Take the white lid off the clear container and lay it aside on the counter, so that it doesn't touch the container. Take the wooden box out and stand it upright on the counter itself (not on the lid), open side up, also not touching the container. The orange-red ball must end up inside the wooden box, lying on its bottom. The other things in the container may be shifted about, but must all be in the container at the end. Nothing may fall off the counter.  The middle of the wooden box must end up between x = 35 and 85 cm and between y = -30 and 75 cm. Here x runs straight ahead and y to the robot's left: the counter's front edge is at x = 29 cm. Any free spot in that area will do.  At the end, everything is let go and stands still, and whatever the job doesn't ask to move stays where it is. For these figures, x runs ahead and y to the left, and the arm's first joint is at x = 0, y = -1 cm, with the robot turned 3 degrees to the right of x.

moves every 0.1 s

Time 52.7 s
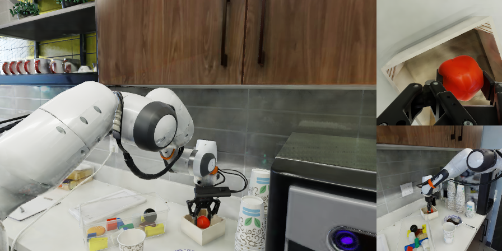C507 R518630471499600497402499478051e469512377

R504518509
R504516509
R504513510
R505510510
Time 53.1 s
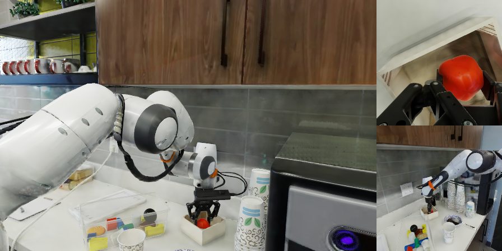C507 R518633471499600497402499478051e469514377

R505507510
R505507510
R505507510502500498519
R504506509502500499519
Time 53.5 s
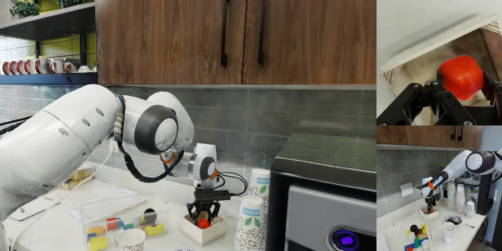C507 R518634472500600498402500478055e469514377

R503505507501500499519
R502503504501500500512
R502501502
hold
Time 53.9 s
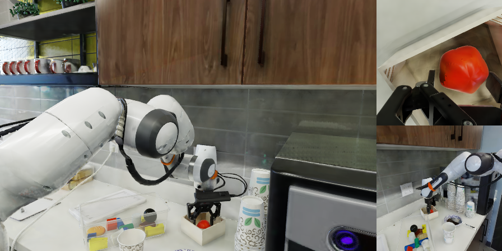C507 R519635474501600499402500478070e470516378

hold
hold
hold
R499499498
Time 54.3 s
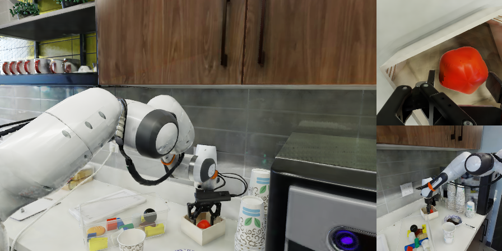C507 R519635474501600499402501478070e470516378

R499499498
R499499498
R499499498
R499499498
R499499498
R499499498
R499499498
R499499498
R499499499
R498499499
R498499499
R498499499
R498499499
R498499499
R498499499
R498499499
hold
R499484500
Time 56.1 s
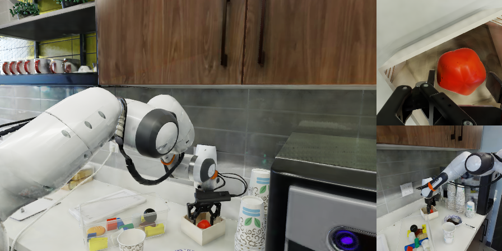C507 R519635474501600499402500478070e470515378

R500470500
R500450500500500500505
R499435498499500500505
R497428497499501501514
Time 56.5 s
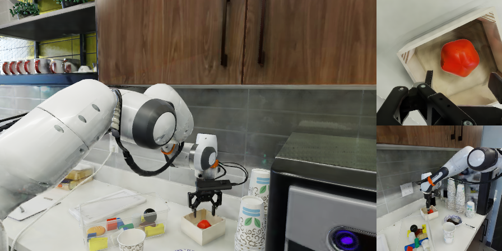C507 R520624474502600500403501478075e469511376

R496426496499501501510
R496439496499500501513
R497452496499500501505
R497474497
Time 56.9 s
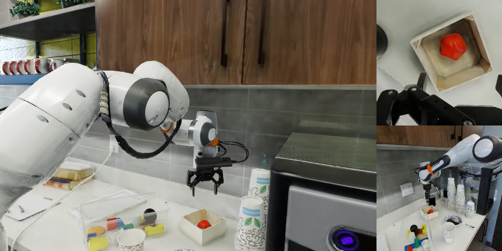C507 R519601474502600499403502478091e465501372

R498491499
hold
R499505501
R500505501
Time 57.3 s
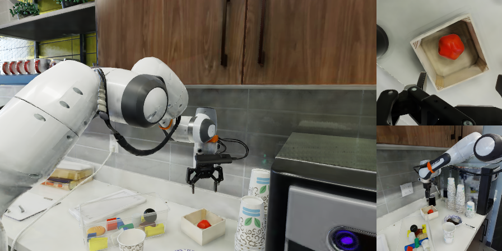C507 R519599473502600498403502478091e464500371

R500503502
R501503502
R501503503
R501502503
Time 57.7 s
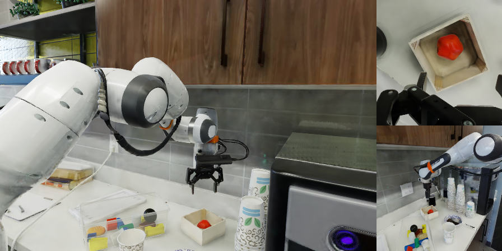C507 R519599473501600498402501478091e464500371

R501502503
R502500503
R502499503
R502499503
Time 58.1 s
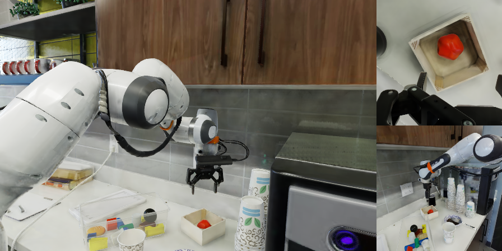C507 R519600473501600499402500478091e465500371

R501499502
hold
hold
hold
